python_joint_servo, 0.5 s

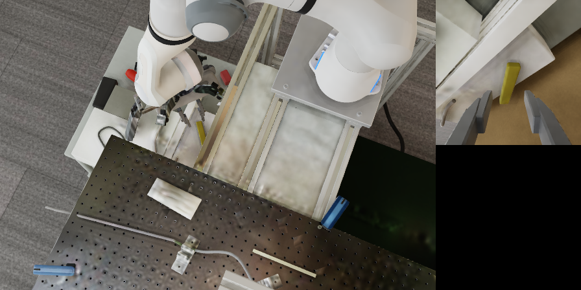R joints -72 74 1 -106 47 152 -120, 350 174 114, -41 25 -88, -66 -74 9, 38. Camera 67 625 1659, 12 -25 -96, -91 -42 0
arm.servo_j([-1.251, 1.291, 0.022, -1.846, 0.827, 2.652, -2.097])
arm.gripper.move(0.038)

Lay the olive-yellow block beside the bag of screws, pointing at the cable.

arm.servo_j([-1.265, 1.325, 0.029, -1.831, 0.840, 2.687, -2.108])
arm.gripper.move(0.039)
